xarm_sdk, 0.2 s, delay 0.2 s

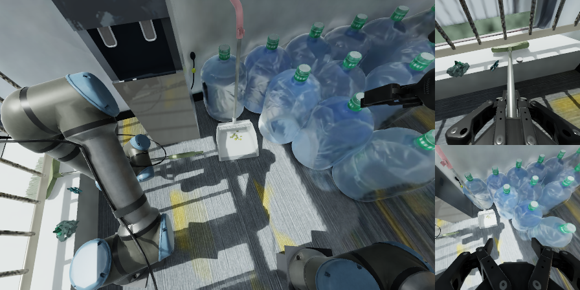R 381 -375 726, 49 1 -87, 2 -100 0, 88. L 365 588 221, -19 79 -58, 98 16 -11, 23. Camera 75 -31 1065, 47 7 -88, 7 -100 -5
right.set_servo_cartesian([380.8, -374.5, 726.5, -180.0, -29.3, 0.9])
right.set_gripper_position(850)
left.set_servo_cartesian([365.3, 588.4, 220.7, -169.5, -53.6, 90.7])
left.set_gripper_position(222)

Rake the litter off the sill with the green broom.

left.set_servo_cartesian([392.3, 520.4, 271.6, -175.5, -48.4, 86.2])
left.set_gripper_position(4)
